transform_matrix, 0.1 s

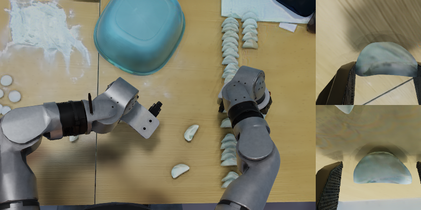R 261 -341 15, -28 -48 -83, 88 -48 -2, 56. L 257 4 39, -3 0 -100, -80 60 3, 41. Camera 135 4 865, 17 -10 -98, 0 -99 10
right matrix: 0.391 0.876 -0.283 0.261 0.735 -0.482 -0.476 -0.341 -0.553 -0.022 -0.833 0.015; gripper: 0.056
left matrix: -0.595 -0.803 -0.031 0.257 -0.803 0.595 0.005 0.004 0.014 0.028 -1.000 0.039; gripper: 0.041

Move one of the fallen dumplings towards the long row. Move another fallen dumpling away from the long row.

right matrix: 0.389 0.874 -0.291 0.262 0.714 -0.485 -0.504 -0.344 -0.582 -0.012 -0.813 0.019
left matrix: -0.503 -0.864 -0.026 0.259 -0.864 0.504 -0.018 0.003 0.029 0.013 -1.000 0.020; gripper: 0.039
